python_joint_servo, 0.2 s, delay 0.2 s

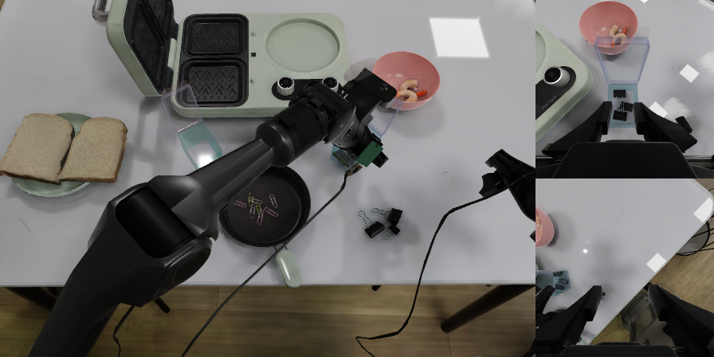R joints -12 72 -51 0 59 41, 248 -338 144, 22 -7 -97, -77 -63 -13, 70. L joints -48 138 -123 -2 46 4, 419 -145 75, 37 -39 -84, -75 -66 -3, 31. Camera 17 10 680, 47 0 -88, -1 -100 0
right.servo_j([-0.212, 1.261, -0.892, -0.008, 1.032, 0.711])
right.gripper.move(0.070)
left.servo_j([-0.836, 2.409, -2.155, -0.028, 0.803, 0.071])
left.gripper.move(0.031)

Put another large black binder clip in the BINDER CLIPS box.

left.servo_j([-0.815, 2.235, -1.913, -0.015, 0.852, 0.385])
left.gripper.move(0.057)
